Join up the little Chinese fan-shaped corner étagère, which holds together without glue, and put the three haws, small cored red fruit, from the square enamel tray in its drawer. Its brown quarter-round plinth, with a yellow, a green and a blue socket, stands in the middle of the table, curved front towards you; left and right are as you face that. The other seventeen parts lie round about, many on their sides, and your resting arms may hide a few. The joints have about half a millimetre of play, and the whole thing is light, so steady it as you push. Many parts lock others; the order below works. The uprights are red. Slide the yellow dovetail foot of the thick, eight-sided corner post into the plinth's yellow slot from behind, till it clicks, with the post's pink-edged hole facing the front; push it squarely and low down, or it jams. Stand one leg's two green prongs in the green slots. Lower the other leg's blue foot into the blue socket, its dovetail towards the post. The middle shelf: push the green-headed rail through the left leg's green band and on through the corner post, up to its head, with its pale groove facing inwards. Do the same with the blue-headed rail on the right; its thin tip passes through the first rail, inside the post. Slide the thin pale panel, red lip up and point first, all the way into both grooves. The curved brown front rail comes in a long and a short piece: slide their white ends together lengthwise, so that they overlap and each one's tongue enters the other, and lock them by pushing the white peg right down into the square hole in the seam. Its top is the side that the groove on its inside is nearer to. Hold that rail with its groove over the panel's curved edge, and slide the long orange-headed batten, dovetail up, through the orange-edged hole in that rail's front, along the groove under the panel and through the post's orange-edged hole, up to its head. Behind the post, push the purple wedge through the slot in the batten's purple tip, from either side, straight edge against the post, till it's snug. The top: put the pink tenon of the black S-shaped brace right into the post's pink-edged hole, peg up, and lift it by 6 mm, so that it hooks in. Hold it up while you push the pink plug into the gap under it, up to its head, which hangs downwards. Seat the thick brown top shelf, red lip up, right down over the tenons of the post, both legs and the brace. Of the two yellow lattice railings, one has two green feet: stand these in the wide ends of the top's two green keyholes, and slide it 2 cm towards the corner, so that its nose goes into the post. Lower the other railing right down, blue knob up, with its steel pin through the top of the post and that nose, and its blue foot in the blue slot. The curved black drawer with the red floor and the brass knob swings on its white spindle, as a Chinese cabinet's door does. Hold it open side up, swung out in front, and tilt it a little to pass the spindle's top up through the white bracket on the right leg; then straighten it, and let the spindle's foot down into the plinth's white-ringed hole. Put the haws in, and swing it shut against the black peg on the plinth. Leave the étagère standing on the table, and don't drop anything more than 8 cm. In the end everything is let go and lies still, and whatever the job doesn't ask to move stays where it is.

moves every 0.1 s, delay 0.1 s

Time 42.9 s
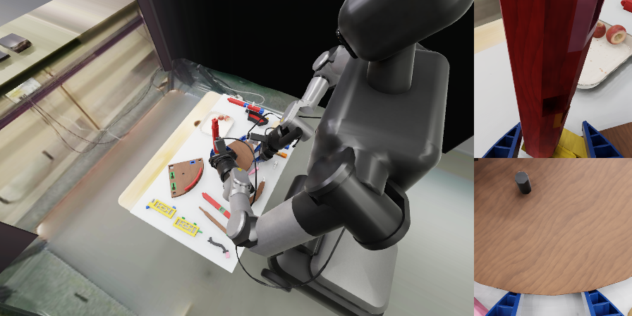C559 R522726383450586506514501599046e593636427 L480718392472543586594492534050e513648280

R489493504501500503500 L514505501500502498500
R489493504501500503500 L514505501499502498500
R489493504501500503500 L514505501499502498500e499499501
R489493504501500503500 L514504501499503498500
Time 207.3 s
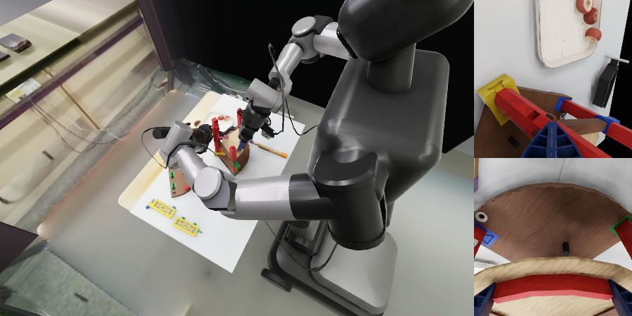C559 R503698386472596505482500402091e564610432 L476695391531573561530432567000e493624301

R496500501
R498500501
R498500501
R498500501
R498500501
R498500501
R498500501
R498500501
R498500501
R498500501
R498500501
R498500501
R498500501
R499500500 L487493495
R500500500 L475486491
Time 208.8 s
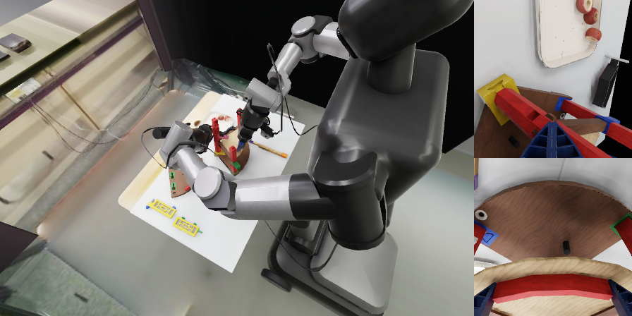C559 R502698387473596505482500402091e564610431 L476695390532573561530432566000e493624301

L479487496
R501500500500500500514 L480494501500498506540
R501500500500500500512 L478501500500498509540
R501500500500500500510e496493500 L480501498500498507540
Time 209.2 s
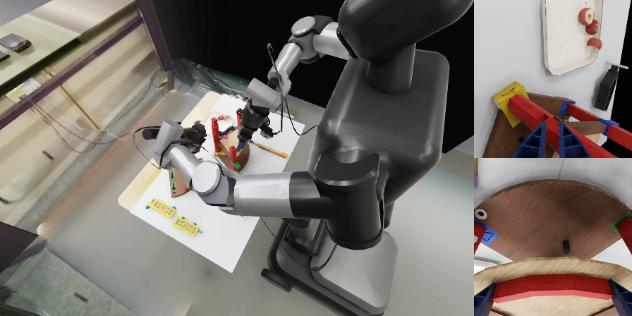C559 R502698387472596505482500402096e563610431 L468693389528574561532433567020e492621303

R502494500e496488502 L483501497499499506524
R503488501 L483501496499499508510
R503487501 L483501496499499507500
R503489500 L487502495499499505500
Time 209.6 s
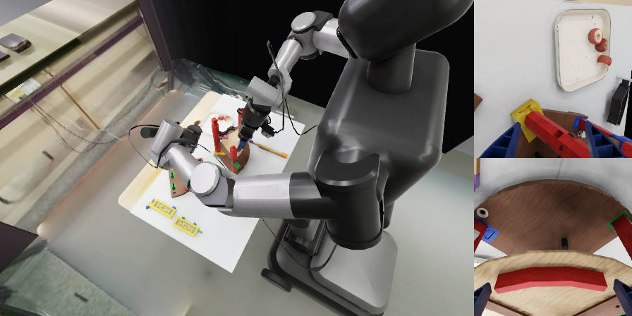C559 R503695386472596505482500402102e563606432 L462693388520577561537437568053e491620302

R503491500 L489502497499499505500
R502492501 L491500498500499504500
R502493501e498487502 L491502497500499503500
R502493501e497486502 L490502496500499504500
